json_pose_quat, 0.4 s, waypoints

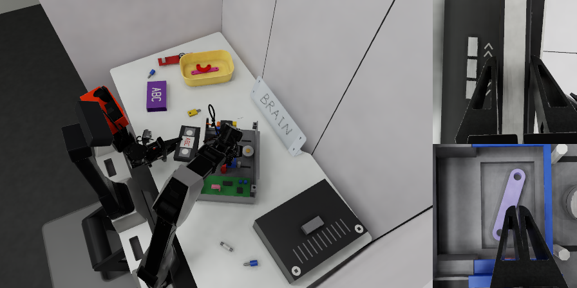R 397 -63 139, 35 57 -74, 86 -51 1, 0. L 255 52 97, 99 10 -12, 11 4 99, 26. Camera 107 -571 1157, 23 45 -86, 90 -45 0
{"right": {"position": [0.397, -0.063, 0.139], "rotation": [0.175, -0.811, -0.463, -0.313], "gripper": 0.000}, "left": {"position": [0.255, 0.052, 0.097], "rotation": [0.451, 0.492, 0.562, 0.488], "gripper": 0.026}}

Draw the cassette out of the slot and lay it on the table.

{"right": {"rotation": [0.176, -0.810, -0.464, -0.313]}, "left": {"position": [0.229, 0.090, 0.069], "rotation": [0.422, 0.548, 0.568, 0.446], "gripper": 0.000}}
